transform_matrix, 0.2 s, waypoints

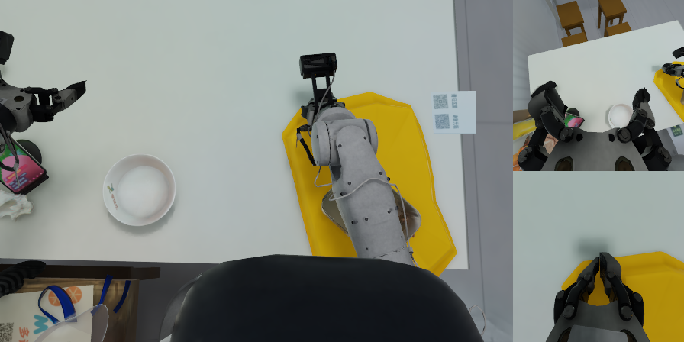R 532 -104 28, 59 8 -81, 13 -99 -1, 0. L 457 345 348, 79 -21 -58, -25 -97 0, 120. Camera 185 20 1040, 19 0 -98, 3 -100 0
right matrix: 0.800 0.134 0.585 0.532 0.105 -0.991 0.084 -0.104 0.591 -0.006 -0.807 0.028; gripper: 0.000
left matrix: 0.559 -0.255 0.789 0.457 -0.149 -0.967 -0.207 0.345 0.816 -0.002 -0.579 0.348; gripper: 0.120

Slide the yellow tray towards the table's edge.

right matrix: 0.808 0.132 0.574 0.511 0.106 -0.991 0.079 -0.100 0.580 -0.002 -0.815 0.024
